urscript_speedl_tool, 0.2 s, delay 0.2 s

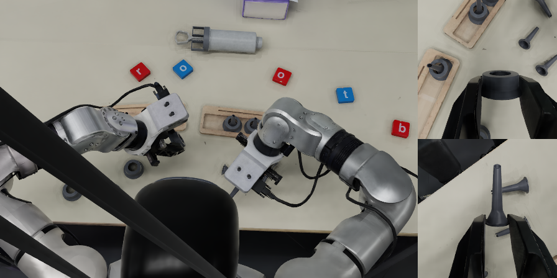R 62 887 309, -32 91 -28, -79 -9 60, 21. L -58 851 372, 58 78 23, 42 -4 -91, 31. Camera 955, 0 91 40, 100 0 0

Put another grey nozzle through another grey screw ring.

speedl(in_tool([0.064, 0.063, 0.000, -0.28, 0.66, 0.14]), a=5) # right
rq_move(223) # right
speedl(in_tool([0.059, 0.060, -0.087, -0.14, 0.68, 0.14]), a=5) # left
rq_move(194) # left
